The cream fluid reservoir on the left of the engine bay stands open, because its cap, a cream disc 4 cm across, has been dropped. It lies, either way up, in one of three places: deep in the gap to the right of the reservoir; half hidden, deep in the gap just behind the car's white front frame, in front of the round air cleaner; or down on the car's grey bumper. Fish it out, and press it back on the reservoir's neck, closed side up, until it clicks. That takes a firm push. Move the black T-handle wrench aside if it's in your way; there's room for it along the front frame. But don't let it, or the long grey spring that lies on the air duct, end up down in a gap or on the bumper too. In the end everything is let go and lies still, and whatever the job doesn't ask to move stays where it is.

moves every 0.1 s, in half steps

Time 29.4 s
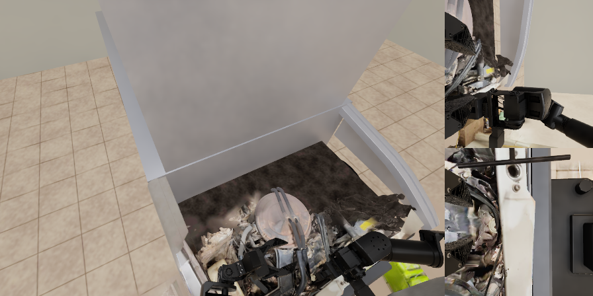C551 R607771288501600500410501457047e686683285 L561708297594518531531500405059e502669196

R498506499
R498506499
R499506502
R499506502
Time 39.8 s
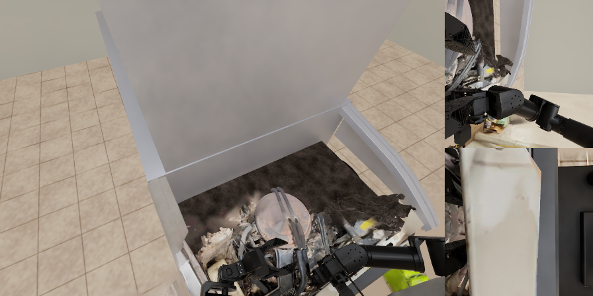C551 R607800288502600500410501457047e674688283 L561708297594518531531500405059e502669196

R498506501
R499506502
R499504502
R498504501
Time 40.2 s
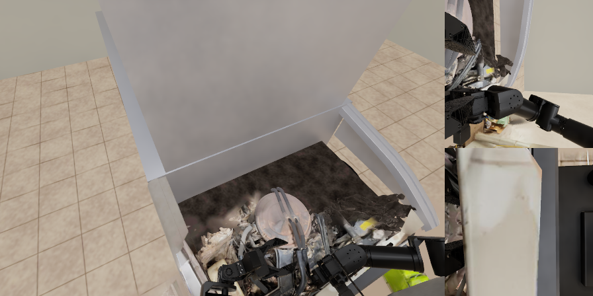C551 R607801288502600500410501457047e674688283 L561708297594518531531500405059e502669196

R498506501
R498506501
R499506502
R498506501
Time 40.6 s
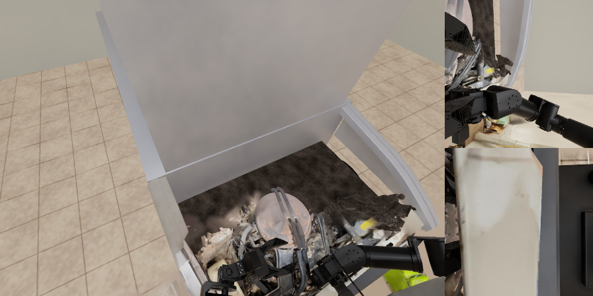C551 R607802288502600500410501457047e673688283 L561708297594518531531500405059e502669196

R498506501
R498504501
R499506502
R499506502
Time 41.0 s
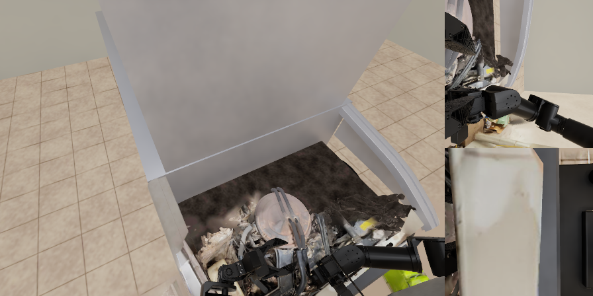C551 R607804288502600500410501457047e673688283 L561708297594518531531500405059e502669196

R498504499
R498504501
R498506501
R499506502
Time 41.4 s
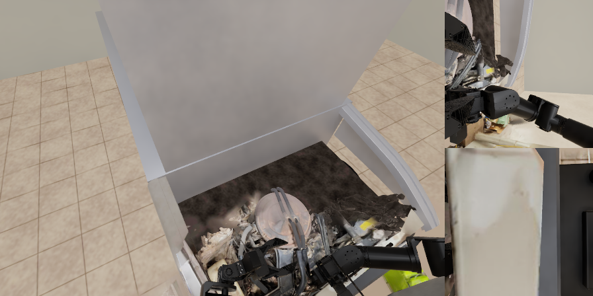C551 R607805288502600500410501457047e672688283 L561708297594518531531500405059e502669196

R498506499
R498506501
R498506501
R498506501
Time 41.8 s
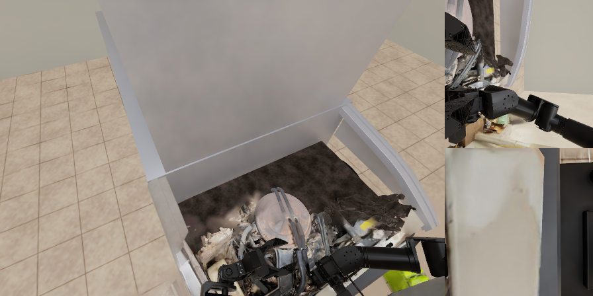C551 R607806288501600500410501457047e671689283 L561708297594518531531500405059e502669196

R499506502
R499504502
R498504501
R498506501
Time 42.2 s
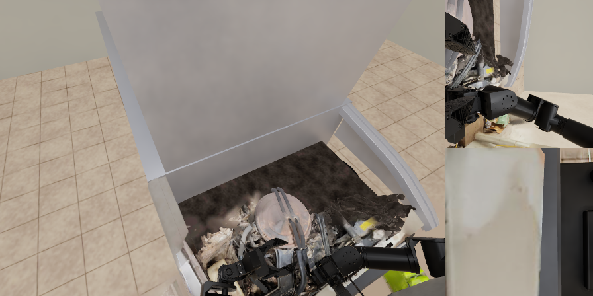C551 R607807288501600500410501457047e671689283 L561708297594518531531500405059e502669196

R498506501
R499506502
R498506501
R498506501
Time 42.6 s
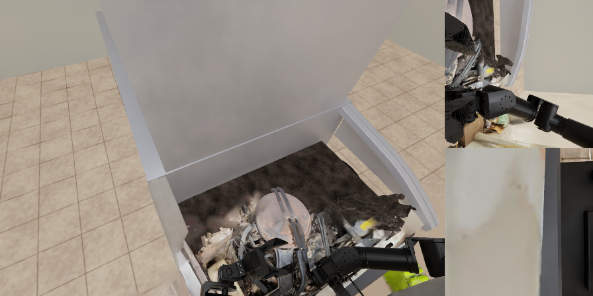C551 R607808288502600500410501457047e670689283 L561708297594518531531500405059e502669196

R498504501
R498504501
R499506502
R499506502
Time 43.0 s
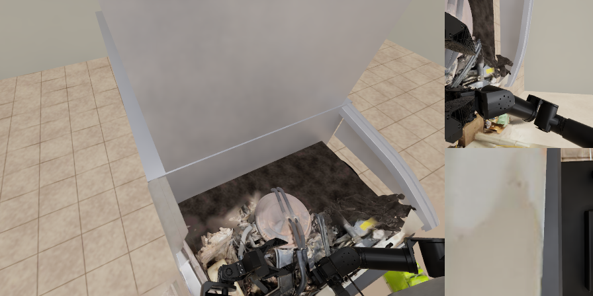C551 R607809288501600500410501457047e669689283 L561708297594518531531500405059e502669196

R498506501
R498504501
R500500500
R500500500
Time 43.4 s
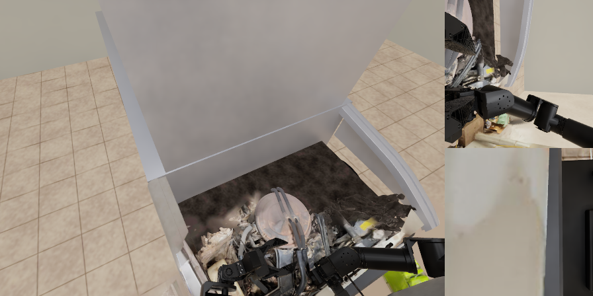C551 R606809288501600500410501457047e669689283 L561708297594518531531500405059e502669196

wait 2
R500502500
R500504500
R500506500
R502506501
R500500500
R500500500
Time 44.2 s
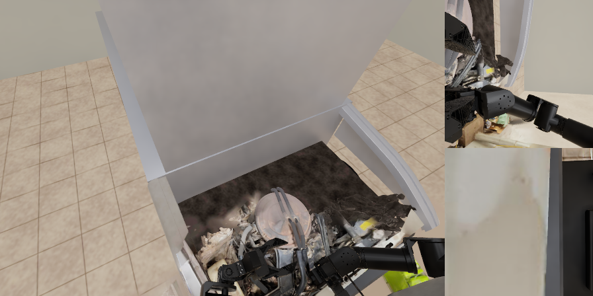C551 R606809288501600500410501457048e669689283 L561708297594518531531500405059e502669196

R500494500
R498492499
R500496500
hold
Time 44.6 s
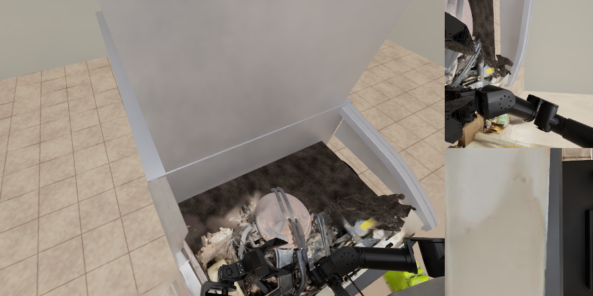C551 R606808288501600500410501457048e669689283 L561708297594518531531500405059e502669196

hold
hold
hold
R500502500
R500504500
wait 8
R500502500
R500504500
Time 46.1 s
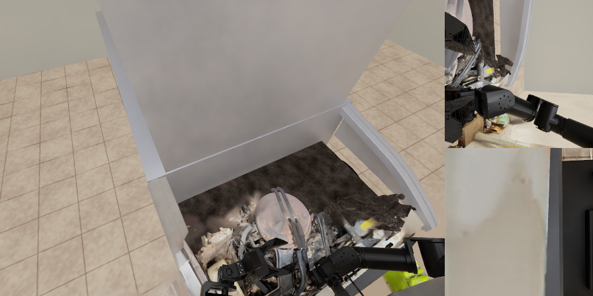C551 R606809288501600500410501457048e669689283 L561708297594518531531500405059e502669196

hold
hold
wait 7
R500502500
hold
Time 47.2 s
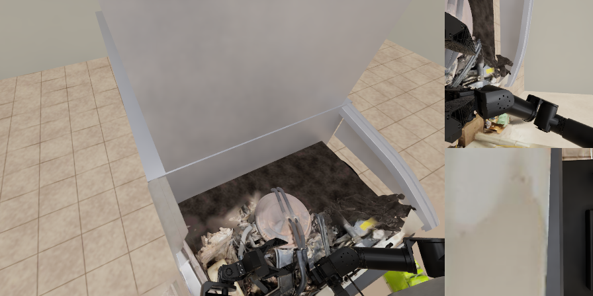C551 R606809288501600500410501457048e668689283 L561708297594518531531500405059e502669196

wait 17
R500502500
hold
hold
hold
hold
hold
hold
hold
hold
hold
hold
R502500499500500500478
R502496499500500500478
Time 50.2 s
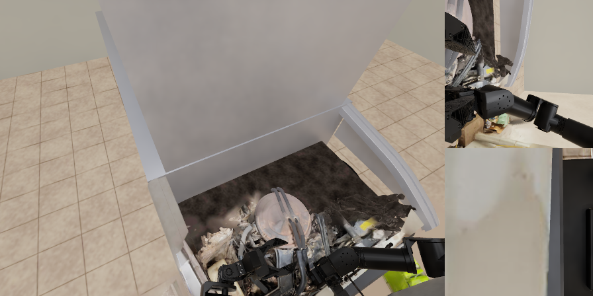C551 R605809288501600500410501457042e668689283 L561708297594518531531500405059e502669196

R504498499500500500482
R504500499500500500485
R502500499500500500485
R502500499500500500485
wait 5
R500488500
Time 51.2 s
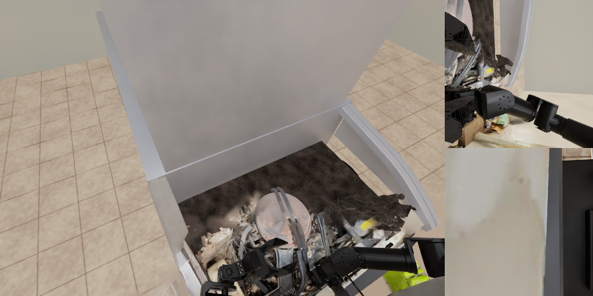C551 R606809288501600501410501457041e669689283 L561708297594518531531500405059e502669196

R500478500
R500466500
R500460500
R498448499
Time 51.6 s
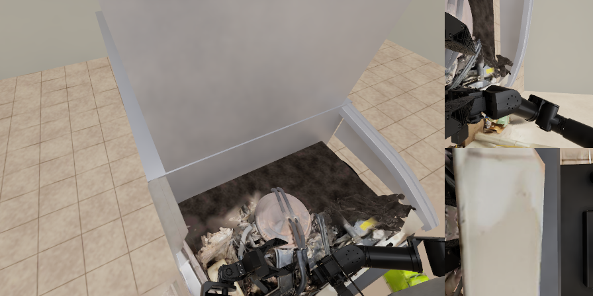C551 R606801289501600501410501457041e674688283 L561708297594518531531500405059e502669196

R498438499
R498428499
R498422499
R498418499
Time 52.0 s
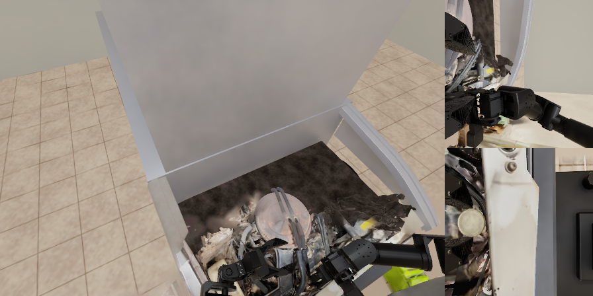C551 R606786288501600501410502457041e680686284 L561708297594518531531500405059e502669196

R499418502
R499420502
R499422502
R498436499
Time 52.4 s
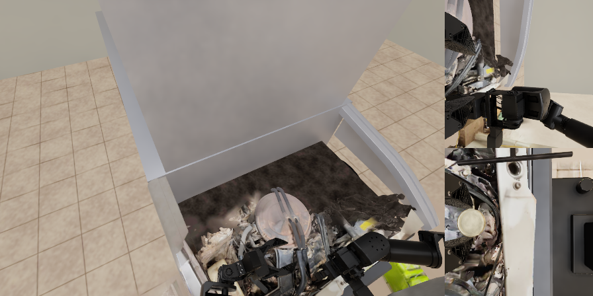C551 R607770289501600500410501457041e685684285 L561708297594518531531500405059e502669196

R499448502
R500472500
R499492502
hold
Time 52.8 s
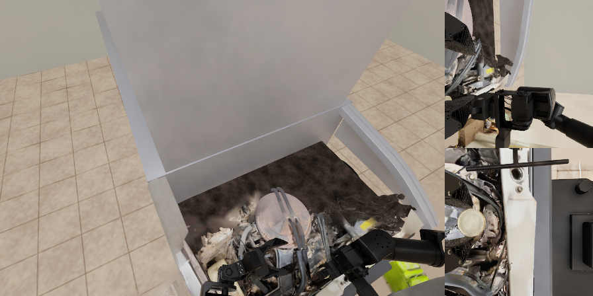C551 R607765289501600501410501457041e687683286 L561708297594518531531500405059e502669196

hold
R500472500
R500444500
R493412502498500506490
R492394506497500510490
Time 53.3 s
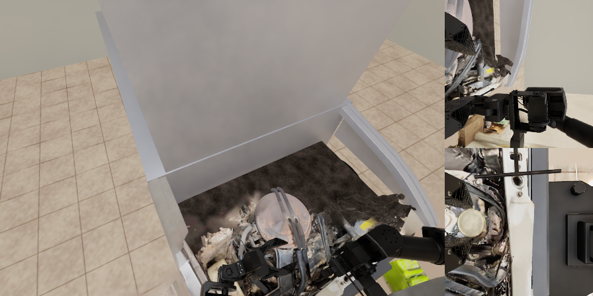C551 R607752288499600499410499457041e690681287 L561708297594518531531500405059e502669196

R480400517492502529490e549456539
R471414527485504546490e573436542
R478432539484506547490
R474444534484506549490
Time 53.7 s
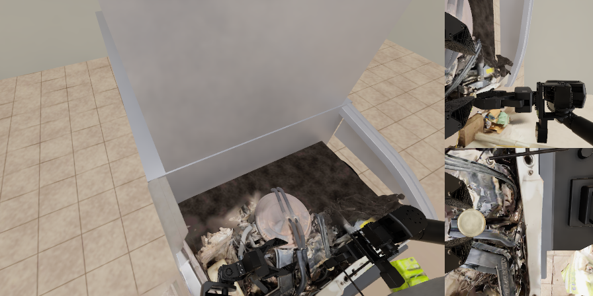C551 R600735292467593487415465462041e702670293 L561708297594518531531500405059e502669196

R478450533482504547490
R480452534482504547490
R479454538482508547490
R480456534480508546490
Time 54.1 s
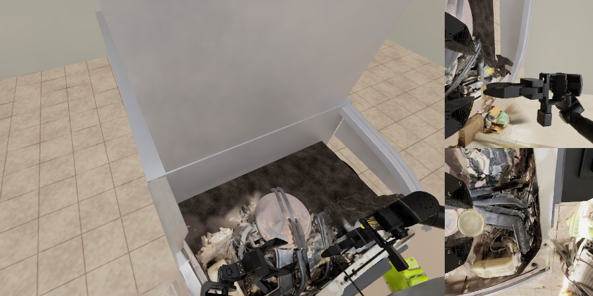C551 R593724298435572477434431472041e712661293 L561708297594518531531500405059e502669196

R478456533480506548490
R478458533482506547490
R469462528482506547490
R459464519480506548490
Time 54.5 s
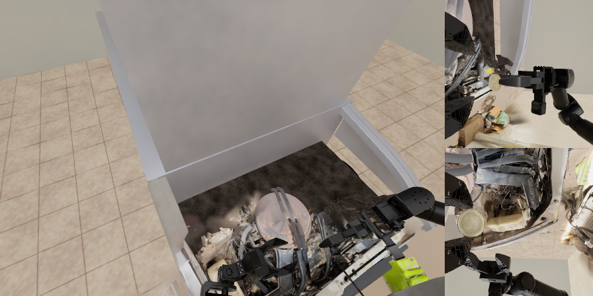C551 R587714302413539471463408485041e711663290 L561708297594518531531500405059e502669196

R440476508480506548490
R422484496482506549490
R424492482482504541490
R435498481485502531490
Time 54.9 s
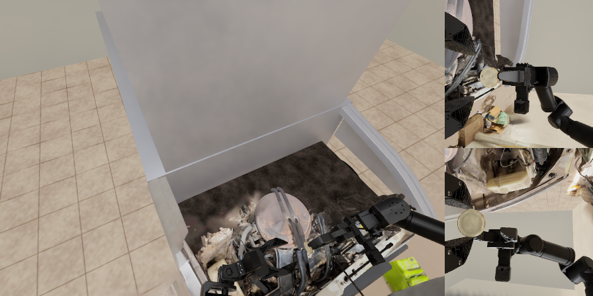C551 R572711301404506471494400498041e700675286 L561708297594518531531500405059e502669196

R463500491493502517490
R486502498
hold
hold
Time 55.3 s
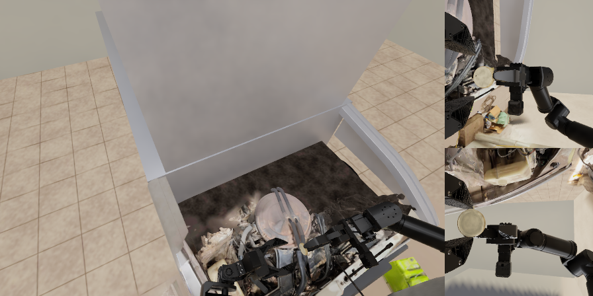C551 R569711300404501472499400500041e696678285 L561708297594518531531500405059e502669196

hold
L519504506500498500500
L537508511
L546512507498498499500
L543512508498496499500
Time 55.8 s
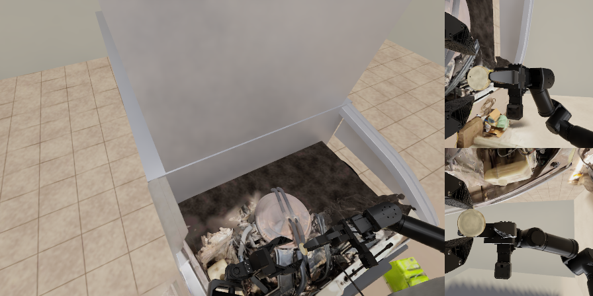C551 R569711300404501472499400500041e696678285 L567710299593518533533501406059e504671196

L536510506
L530508504
L516504503
L506502500
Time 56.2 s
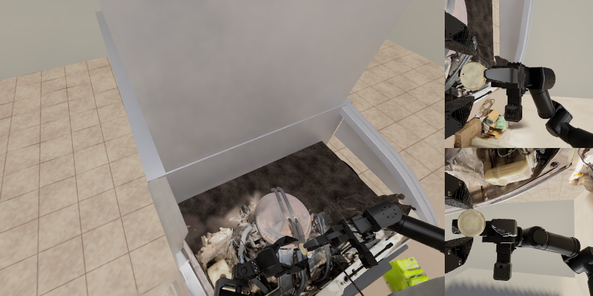C551 R569711300404501472499400500041e696678285 L572711300593518533534500406059e505673197

L502502501
hold
L502502501500498500465
L500502500500498500465
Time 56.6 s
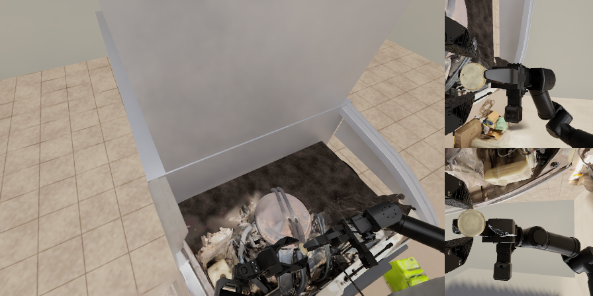C551 R569711300404501472499400500041e696678285 L572711300592518534534500406047e505673197

L501500498500500500473
L500500500500500500485
L500500500500500500485
L500500500500500500485
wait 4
R500498500500500500520
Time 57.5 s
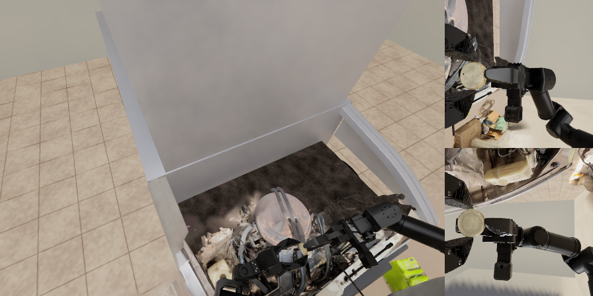C551 R569711300404501472499400500042e696678285 L572711300592518534535500406041e505673196

R500498500500500500520
R500500500500500500517
R500500500500500500508
hold
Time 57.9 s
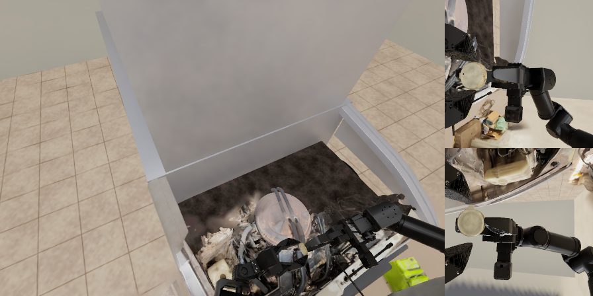C551 R569711300404501472499400500060e696678285 L572711300592518534535500406041e505673196

hold
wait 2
R512500503 L476494491
R523500507 L449490481
R536502512 L415496477500502515490
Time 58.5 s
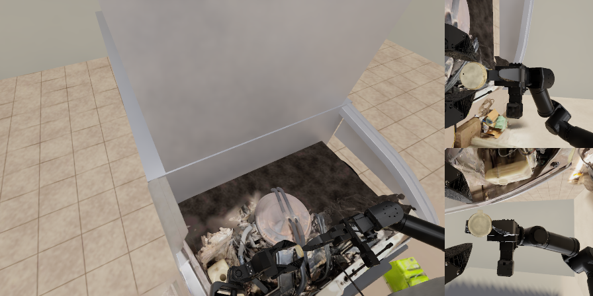C551 R572710301404500472500400500060e698677285 L566710297592519533534500406041e503670195

R542502512 L397504474498504529490
R546504513 L392510479496506543490
R547504511 L397518483496506551490e457438490
R538504511 L400518486495508555490e465442492
